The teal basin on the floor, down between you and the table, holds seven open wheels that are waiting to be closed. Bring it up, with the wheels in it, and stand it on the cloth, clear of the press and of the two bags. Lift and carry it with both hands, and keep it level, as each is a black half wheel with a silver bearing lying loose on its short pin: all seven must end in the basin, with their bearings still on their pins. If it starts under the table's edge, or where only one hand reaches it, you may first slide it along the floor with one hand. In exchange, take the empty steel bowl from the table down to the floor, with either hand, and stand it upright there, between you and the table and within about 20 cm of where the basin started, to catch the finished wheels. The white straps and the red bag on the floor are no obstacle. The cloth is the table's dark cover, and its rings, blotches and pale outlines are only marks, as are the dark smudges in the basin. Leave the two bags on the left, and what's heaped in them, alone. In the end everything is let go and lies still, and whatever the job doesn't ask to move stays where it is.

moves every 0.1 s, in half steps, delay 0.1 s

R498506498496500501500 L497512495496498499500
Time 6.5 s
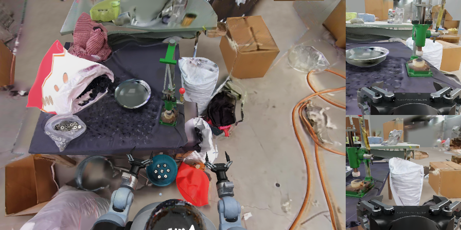C562 R564762337494522597600502506104e566745172 L464768343526527593597498474103e429744184

R496512497491500505500 L493524493494498497500
R491524493484502510500e538496504 L485558481487494492489e464486498
R487534490478504513500e547496507 L476586474479492491489e456482497
R474550484467502515500 L472620461469492489480
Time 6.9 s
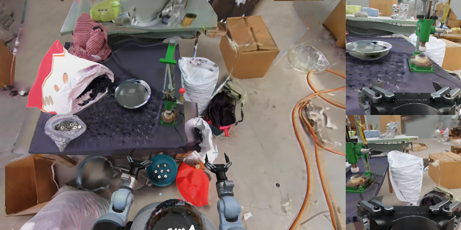C562 R564767336495531595600507503104e568746173 L462774341524532592597492478098e427743183

R472556483463504518500 L466634458466488487486
R472558483460506522500e500528538 L460642455466484487480e486494500
R474560484460506522500e600510556 L460642455466484485486e476498508
R474560484460504520500 L468646457466488487482
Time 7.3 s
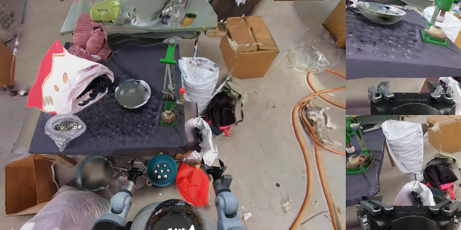C562 R558780331491556583597523495104e572748179 L456800333520549585597478490075e425742183

R475568480457502518500 L471646463464486486488
R473572480457502518500e609492592 L478644472464484484486
R476576482459504518500e572498584 L484644475466484485491e490532549
R473590480461504518500 L491646480466484485491e482534560
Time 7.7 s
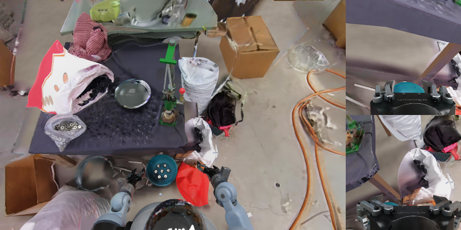C562 R552794326483577562592534483104e597748195 L451829326519567572594466506057e426747188

R471602475461504518500 L497650481464488484495
R466616470463504516491e507512548 L510648487464486484500
R468622471468504513491e507510544 L515648492464484484500
R469628467474504510487 L523646497464486482500e504544604
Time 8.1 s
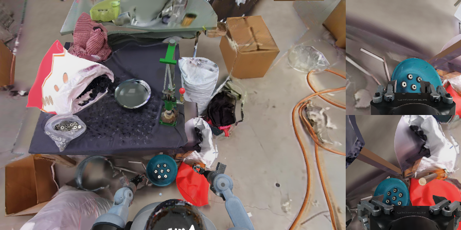C562 R545815321473587541587540471099e599751206 L452858322521581555588460525051e427755202

R466628468478504509492 L521646497464486484500e496538619
R463630464485502508488e498508526 L509630497467490489500
R467628466489502504491e507502531 L515612496471490489500
R473630463492500501486 L510576498481492491500
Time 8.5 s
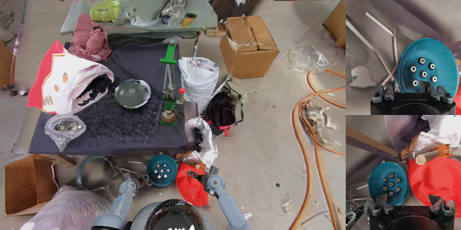C562 R537839315468590531583542464085e597753210 L455885322526589537581459542051e429762221

R467628466494500499490 L510548498489494494500e487504555
R465630464496500499486 L503524496494498499500e473496532
R465630464498500500490e475518532 L497510495
R471630463496500499486e470518536
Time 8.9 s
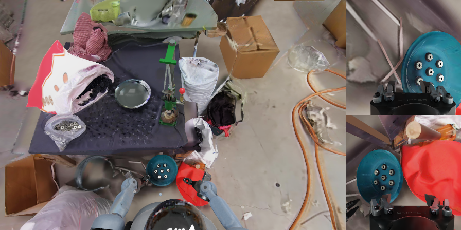C562 R528867308467590529582542462067e591757215 L457893321528591532578459548051e428763232

R473630463496498497490
R475614468498500498488 Le476494508
R481602469498500498493 Le472492512
R491572478498500498494 L496502499
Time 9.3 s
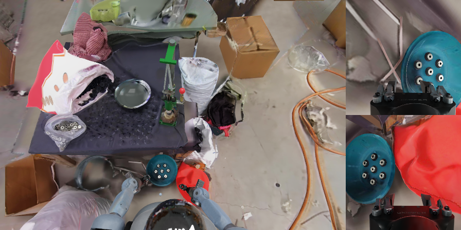C562 R522887303467590529583542463055e584761221 L457893321528591532578459548051e427763232

R496546485
R501520496
R500506500
hold
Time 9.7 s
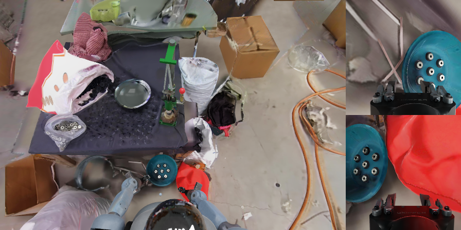C562 R521895300468591528583541462051e579762224 L457893321528591531578459548051e426762233

L496500499
L496500499
hold
hold
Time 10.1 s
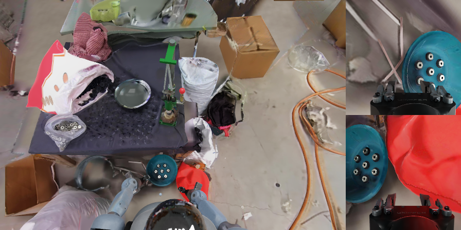C562 R521895301468591528583541463051e579762224 L457893321528591532578460548051e425762234

hold
L501506504
L503514507
L510532512
L518546513
L518552513498498498500e528504569
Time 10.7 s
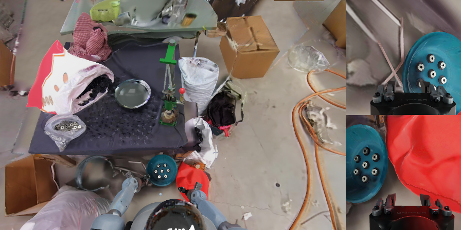C562 R521895301468591528583541463051e579762224 L458897323528591532578459548051e427763238

L514552514e531502576
L507542507498502502479
L508530503498502500479
L504516501500500500460
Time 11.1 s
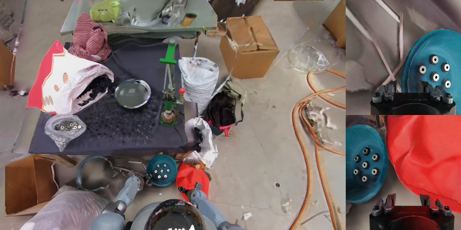C562 R521895301468591528583541463051e579762224 L460906326529590532577459548039e433763250

L500506498500500502465
L505502497500500500477
L505502495500500500495
L501502494
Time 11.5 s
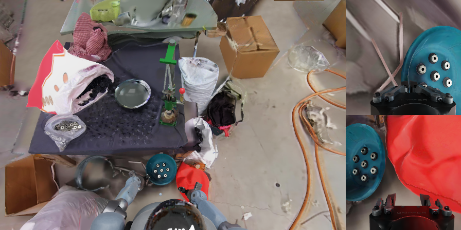C562 R521895301468591528583541463051e579762224 L460907327528590533577459548004e434763253

L501502494
L501502494
L501502494
L501502494
L503502496
L503502496
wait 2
L503500492
L504498488
L508498477498504500496
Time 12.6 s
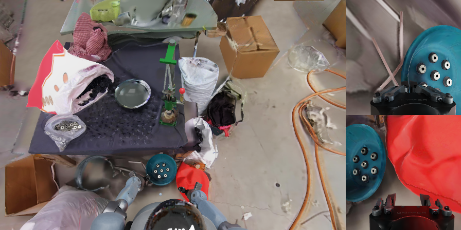C562 R521895301468591528583541463051e579762224 L461907326528590533577459548004e434763251

L509498467
L513498454500508500496
L519498446502508500496
L519498442502510500496
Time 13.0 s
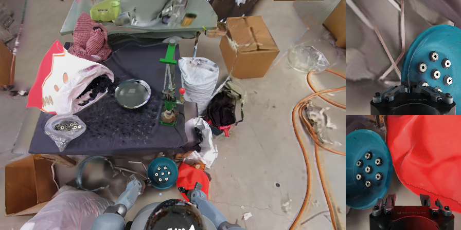C562 R521895301468591528583541463051e579762224 L463907318529591531579459546004e432764245

L521498441500510500496
L516498450500508500496
L514498460e479494477
L508498475500504500496e481496489
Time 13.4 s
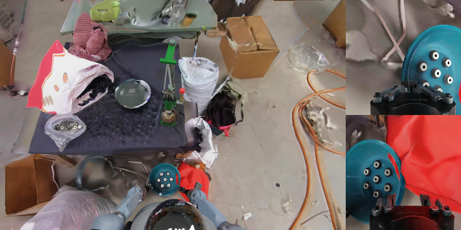C562 R521895301468591528583541463051e579762224 L468907307531590529581459542004e430764236

L504498485
L503498494
hold
hold
